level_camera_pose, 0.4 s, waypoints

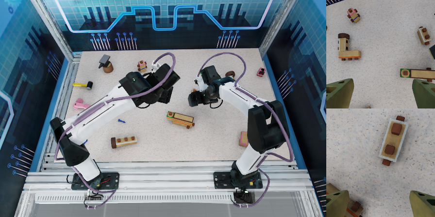R 158 846 522, -23 92 30, 95 15 28, 69. L -37 649 455, 5 76 64, 96 13 -23, 66. Camera 933, -2 87 49, 100 2 0
R539712380477592530595515528069 L491662364505576564596513477066

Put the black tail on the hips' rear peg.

R548711388492596528599512488069 L491662364505576564596513477067
